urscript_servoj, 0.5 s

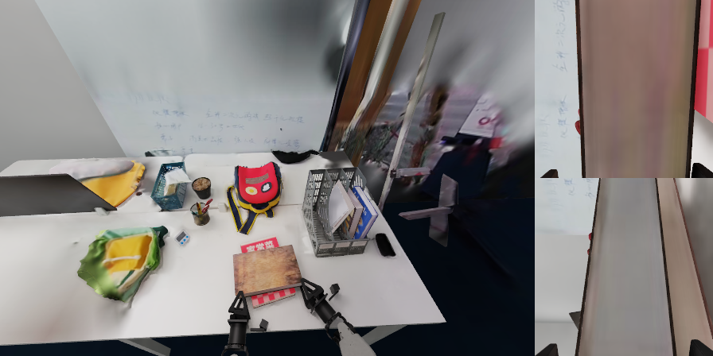R joints 13 -7 10 69 -78 -23 39, 469 -80 54, 81 59 2, 1 1 -100, 57. L joints -17 20 -31 -77 -63 22 -41, 421 160 57, 100 -3 0, 0 0 -100, 56. Torso joints -146. Base. Camera 159 59 913, 74 0 -67, 0 -100 0
servoj([0.2197, -0.1141, 0.1726, 1.2062, -1.3595, -0.4040, 0.6839]) # right
rq_move(94) # right
servoj([-0.3022, 0.3435, -0.5338, -1.3524, -1.0960, 0.3885, -0.7159]) # left
rq_move(96) # left
set_torso([-0.146])
set_base([0.000, 0.000, 0.0000])

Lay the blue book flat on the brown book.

servoj([0.3553, -0.2007, 0.1038, 1.3805, -1.2838, -0.2999, 0.6147]) # right
rq_move(92) # right
servoj([-0.4688, 0.2894, -0.3854, -1.6587, -0.9016, 0.3999, -0.6657]) # left
rq_move(91) # left
set_base([0.000, 0.000, 0.0009])
